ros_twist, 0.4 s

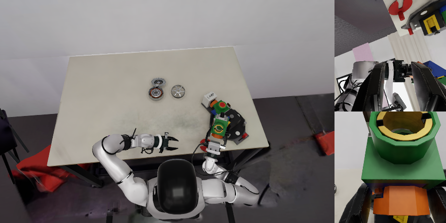R 268 -225 209, 88 -34 33, -40 -91 12, 63. L 224 -26 165, 5 -84 -54, 93 -15 33, 30. Camera -100 35 1049, 49 -3 -87, -5 -100 0

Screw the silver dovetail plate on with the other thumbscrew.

right_twist: {linear: {x: 0.048, y: -0.018, z: -0.037}, angular: {x: 0.45, y: 0.37, z: -0.39}}
right_gripper: {position: 0.049}
left_twist: {linear: {x: 0.000, y: 0.000, z: 0.000}, angular: {x: 0.00, y: 0.00, z: 0.00}}
left_gripper: {position: 0.030}
